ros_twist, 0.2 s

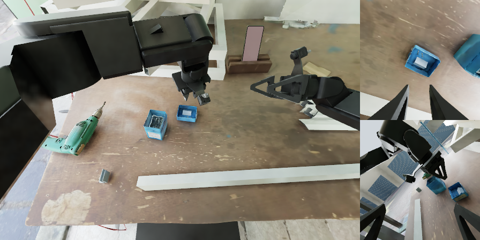R 523 -203 210, 1 100 -1, 70 -1 -71, 99. L 564 -4 128, -1 0 -100, -34 94 0, 29. Base. Camera 217 25 560, 51 1 -86, 0 -100 -2

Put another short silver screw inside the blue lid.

finished: true
